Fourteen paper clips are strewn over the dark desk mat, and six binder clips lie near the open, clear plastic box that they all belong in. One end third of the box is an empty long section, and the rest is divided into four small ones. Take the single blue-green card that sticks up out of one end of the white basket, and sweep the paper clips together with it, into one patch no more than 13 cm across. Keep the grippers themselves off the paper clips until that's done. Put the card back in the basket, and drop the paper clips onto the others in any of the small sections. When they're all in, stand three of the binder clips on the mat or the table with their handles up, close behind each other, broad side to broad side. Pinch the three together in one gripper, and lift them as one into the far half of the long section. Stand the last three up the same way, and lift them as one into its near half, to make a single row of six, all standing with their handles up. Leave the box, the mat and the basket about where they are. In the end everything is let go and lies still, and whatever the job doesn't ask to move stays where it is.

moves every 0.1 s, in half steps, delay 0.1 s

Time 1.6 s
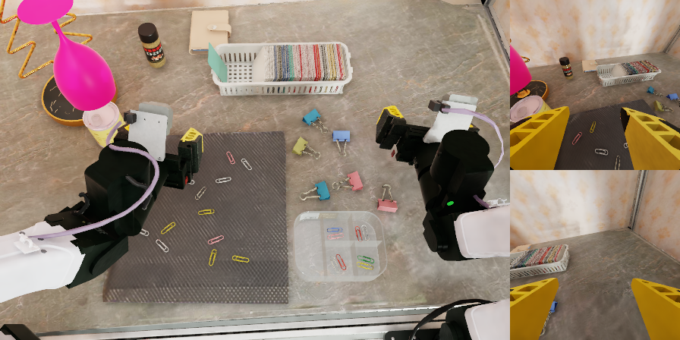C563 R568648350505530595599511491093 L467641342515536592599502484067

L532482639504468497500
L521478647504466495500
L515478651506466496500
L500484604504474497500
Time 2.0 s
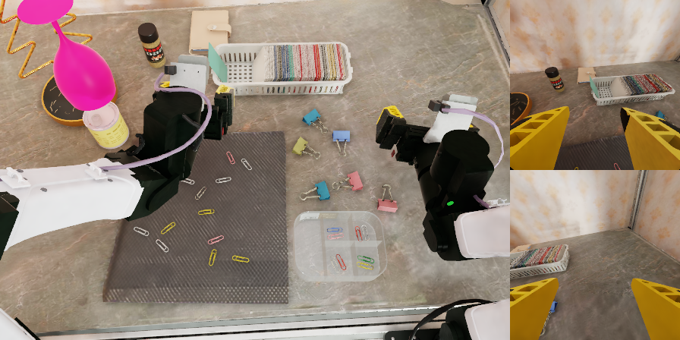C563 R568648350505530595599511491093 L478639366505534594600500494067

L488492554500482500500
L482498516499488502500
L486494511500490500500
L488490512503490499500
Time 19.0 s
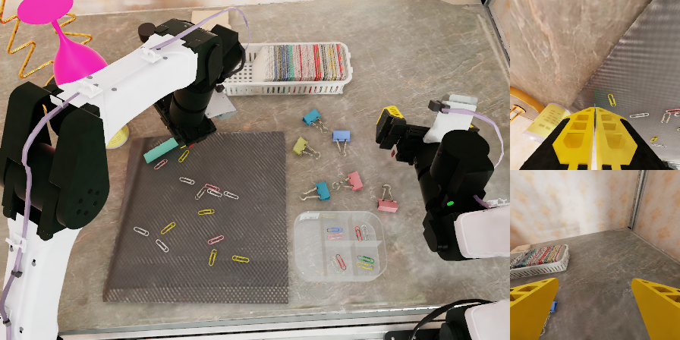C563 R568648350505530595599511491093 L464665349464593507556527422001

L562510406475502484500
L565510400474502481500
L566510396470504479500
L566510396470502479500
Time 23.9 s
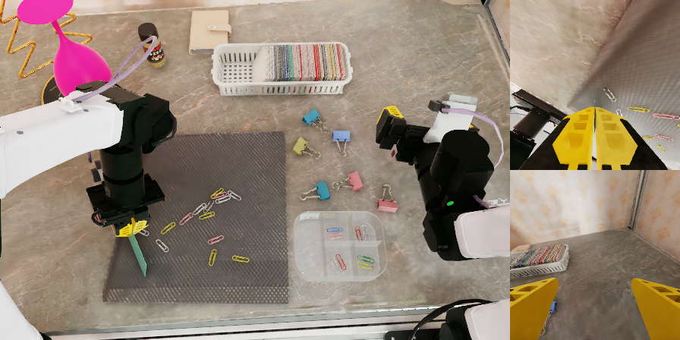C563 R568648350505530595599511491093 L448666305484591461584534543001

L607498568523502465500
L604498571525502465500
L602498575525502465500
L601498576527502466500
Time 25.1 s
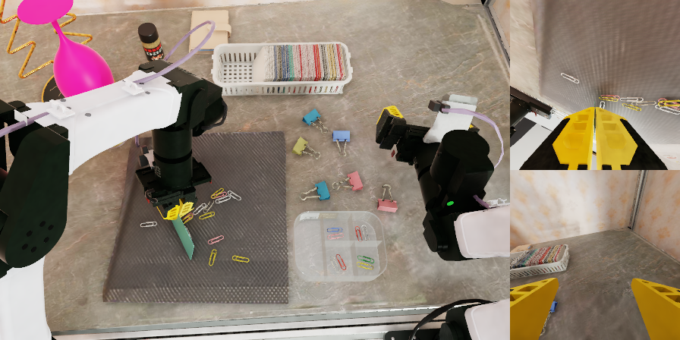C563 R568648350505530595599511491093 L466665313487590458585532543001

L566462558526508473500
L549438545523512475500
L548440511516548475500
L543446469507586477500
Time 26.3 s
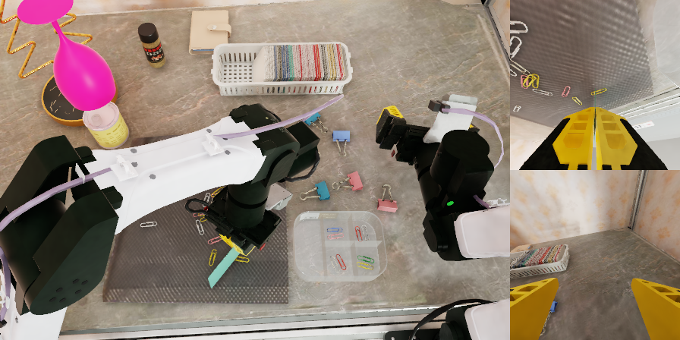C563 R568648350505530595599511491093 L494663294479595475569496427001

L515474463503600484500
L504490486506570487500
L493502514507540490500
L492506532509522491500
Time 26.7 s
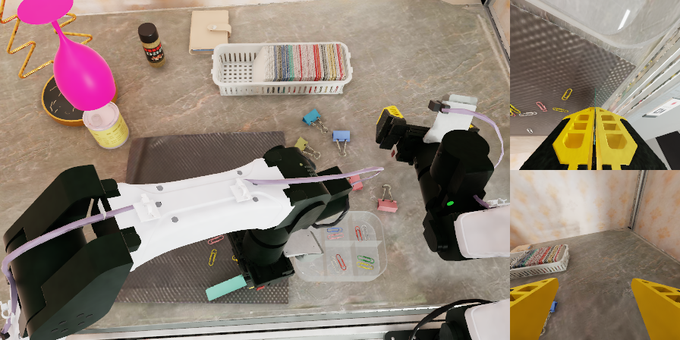C563 R568648350505530595599511491093 L496665285475595480537491408001

L494502532511516492500
L494500532511512492500
L496500531510510494500
L494500531510508494500
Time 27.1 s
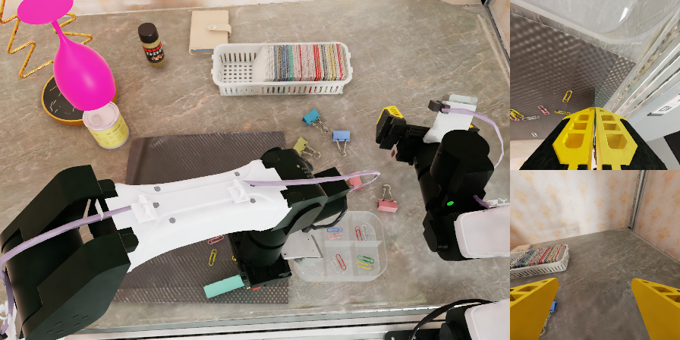C563 R568648350505530595599511491093 L496665285476595481532490406001

L496500531511506496500
L496500531511506496500
L496500531511506496500
L494500531511506496500
L492498540511506496500
L490496550511506496500
L485496566511506496500
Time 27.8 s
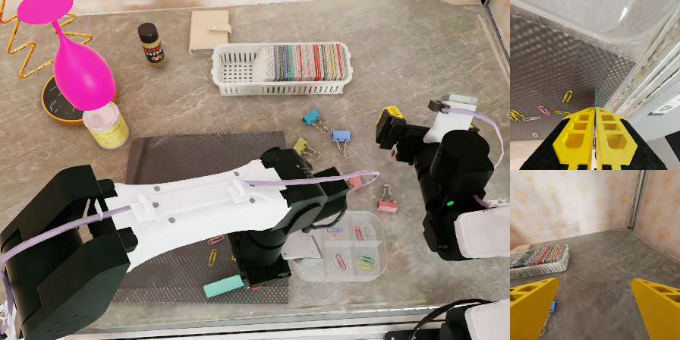C563 R568648350505530595599511491093 L496665285476595481531489406001

L479496577512506497500
L476496588514506498500
L475494595517508501500
L475494601519508502500
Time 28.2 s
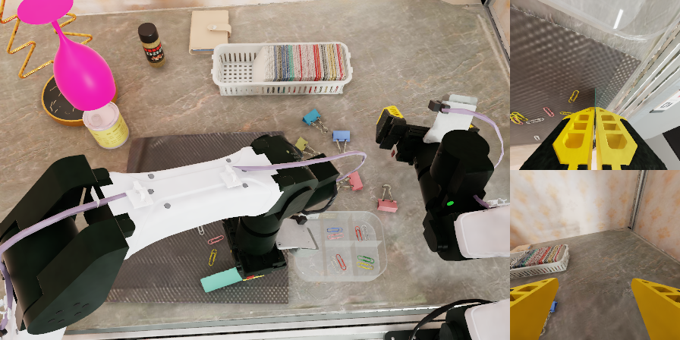C563 R568648350505530595599511491093 L494665289479595476532483407001

L473494604522508504500
L471494608523508502500
L470494610525510503500
L470494610525510503500
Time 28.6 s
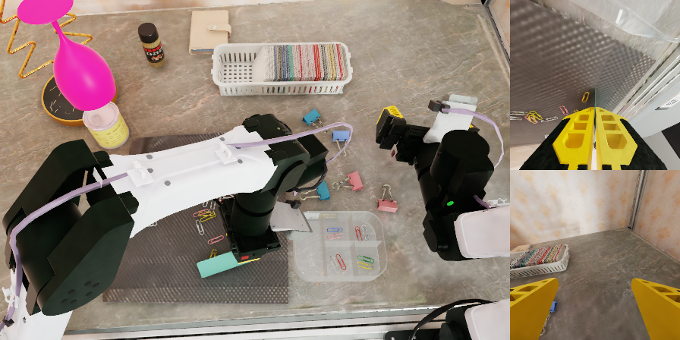C563 R568648350505530595599511491093 L492665296479594474532482407001

L471492608525508503500
L473488600525508503500
L474482594522508504500
L479456577525504503500
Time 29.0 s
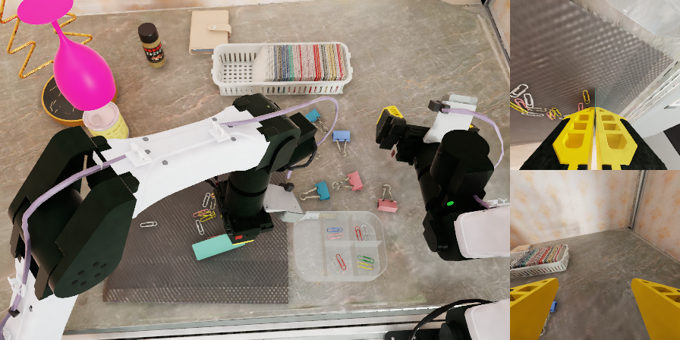C563 R568648350505530595599511491093 L490665303478595475532483407001

L485428559524498500500
L474408545528468498500
L460394539528440498500
L441382536530414497500
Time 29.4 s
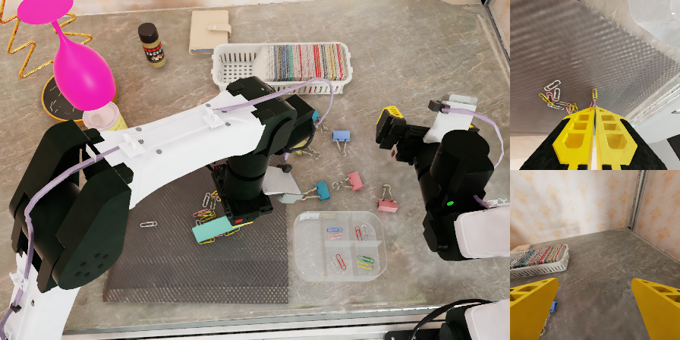C563 R568648350505530595599511491093 L490661310481596482542492410001

L431376534532400497500
L428382526530394497500
L432390523529392498500
L432394521528398498500
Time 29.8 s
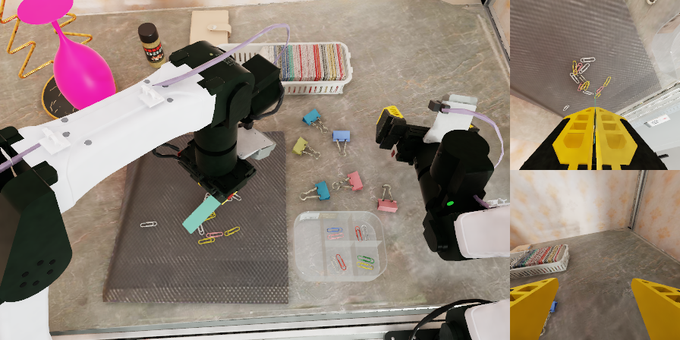C563 R568648350505530595599511491093 L484649315490599487577499436001

L432394523529402496500
L442416515523432498500
L455438507517458501500
L468458503512480503500
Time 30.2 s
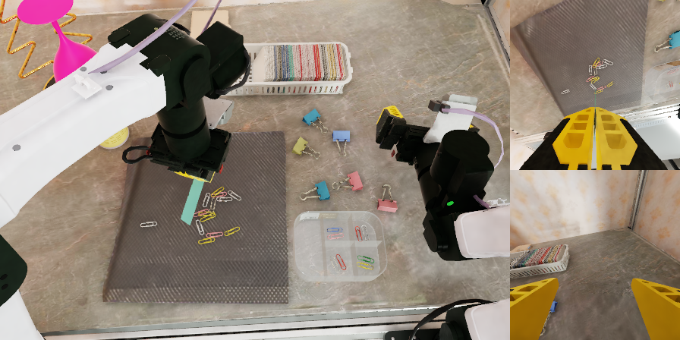C563 R568648350505530595599511491093 L478639318497600493596501474001

L471466502509490504500
L472466502510496502500
L472466502510498502500
L477468502510500502500
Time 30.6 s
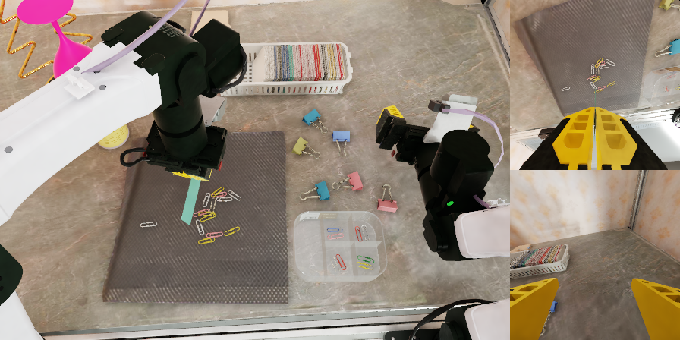C563 R568648350505530595599511491093 L477638318496600493598502479001

L481474502508500502500
L491486500
L496496503
hold
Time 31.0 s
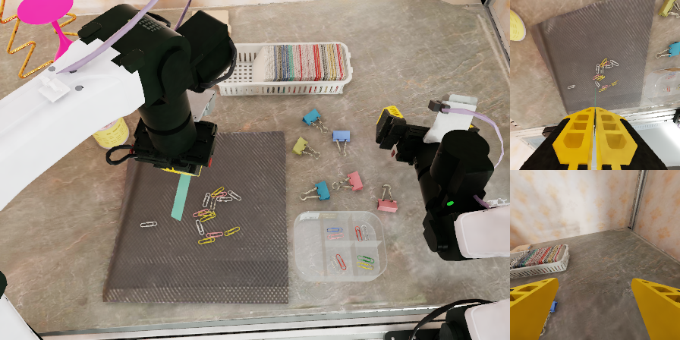C563 R568648350505530595599511491093 L474634318495600497598504480001

hold
L504502502
L504502502
L504502502
L504502502
L504502502
L504502502
L504502502
L504500502
L504500502
L504500502
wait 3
L473526501495498502500
L440550500489494506500
L412572498484492510500
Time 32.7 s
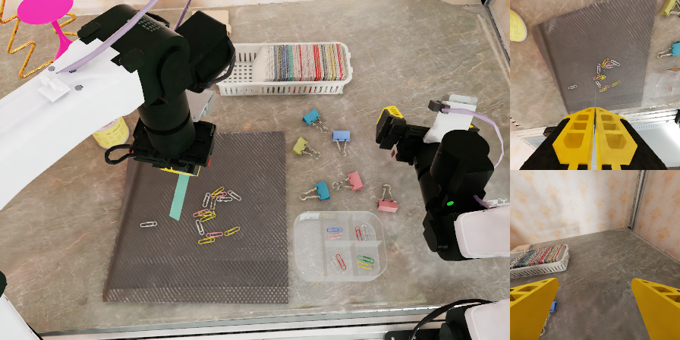C563 R568648350505530595599511491093 L472636318494600495598505480001

L405572500484492510500
L411566502488494507500
L412564503489496508500
L418566501491496509500
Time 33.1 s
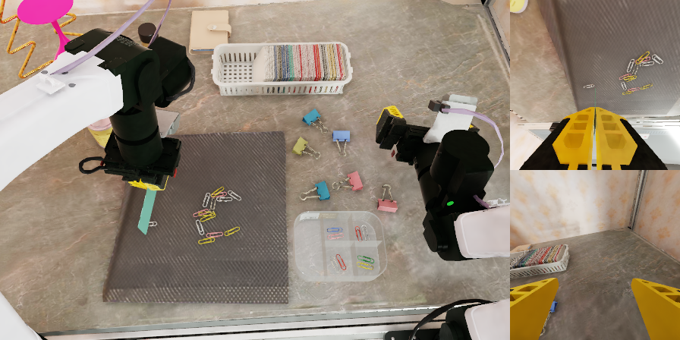C563 R568648350505530595599511491093 L457649318488598483599510486001

L425570500490496511500
L456572499494498508500
L483574499495502506500
L499566493493504506500
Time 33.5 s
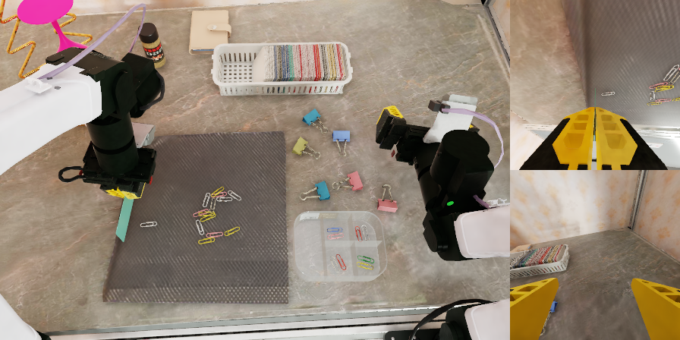C563 R568648350505530595599511491093 L447658318486597479599512490001

L503556488493502506500
L499538488496502505500
L499526488496500505500
L499518488496500505500
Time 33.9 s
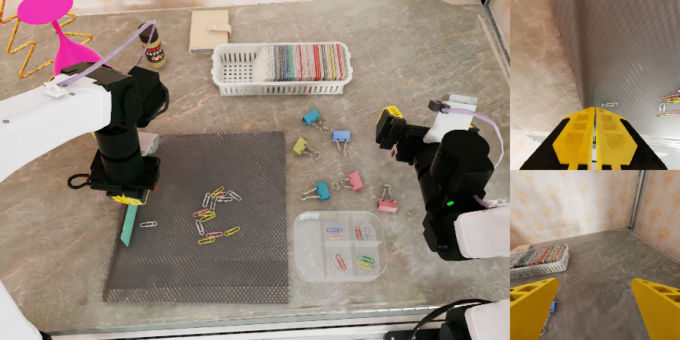C563 R568648350505530595599511491093 L447664318486596478599512489001

L497516488494500504500
L496516485493500506500
L496516485493500506500
L496514485493500506500
L496514485493500506500
L496514485493500506500
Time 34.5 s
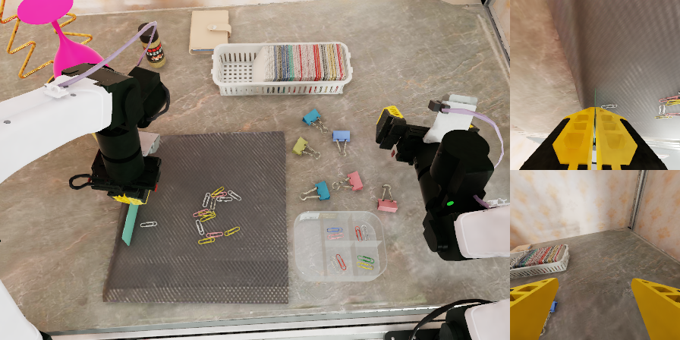C563 R568648350505530595599511491093 L447665318485597479599512489001

L496514485494500504500
L496514485494500504500
L496514485492500503500
L496514485492500503500
L505514485492500503500
L517514484492498503500
L531514481492498503500
L543512478492496503500
L552512478491494500500
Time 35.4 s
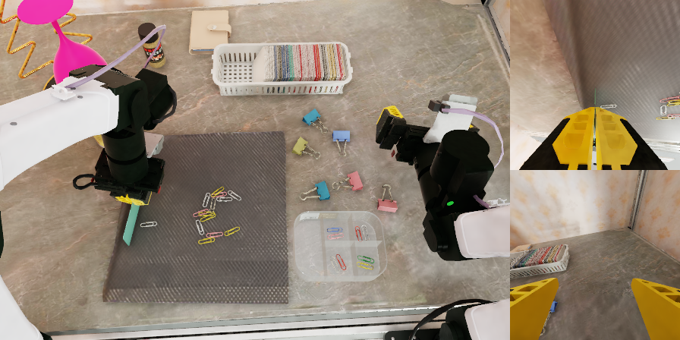C563 R568648350505530595599511491093 L448665318481596480598516486001

L564512477489490495500
L574512475490486489500
L583510475490484484500
L592508475490482480500
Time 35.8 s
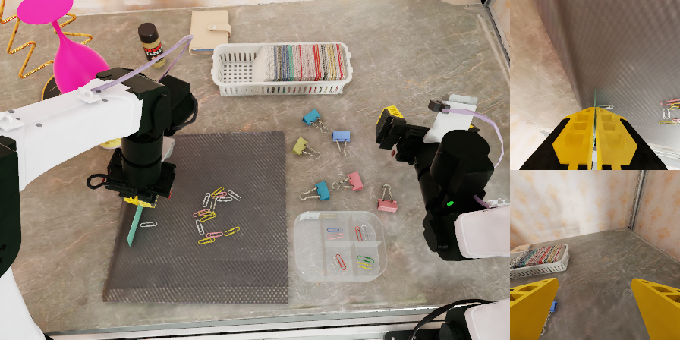C563 R568648350505530595599511491093 L451665318472594482595525482001

L595508476491482478500
L599506478490482475500
L602506480490486473500
L603506482492488474500
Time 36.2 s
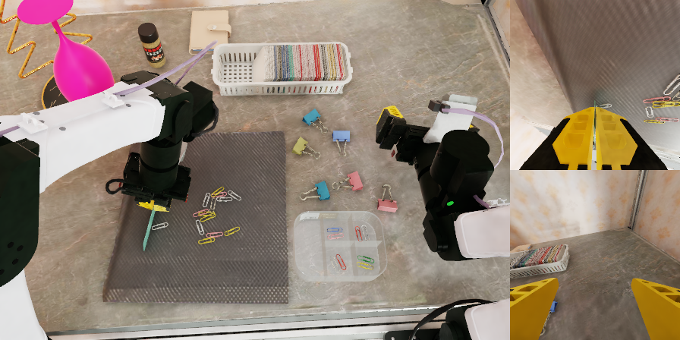C563 R568648350505530595599511491093 L458665316471594480595526486001

L604506485492490474500
L603504487492492474500
L603504487492494474500
L592498488494494475500
